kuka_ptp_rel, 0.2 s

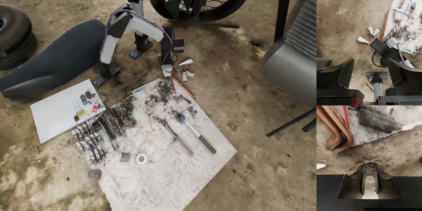R joints 48 120 87 -56 3 85, 239 143 14, 4 -3 -100, -60 -80 0, 20. L joints 10 87 125 -90 4 10, 281 209 362, 61 4 -79, 0 -100 -5, 87. Camera 667 -390 772, -30 34 -89, 74 67 0

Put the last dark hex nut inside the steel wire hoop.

R: PTP_REL {A1 -0.75, A2 -2.66, A3 -0.26, A4 0.28, A5 -0.14, A6 -0.13}
R: GRIP(20.0)
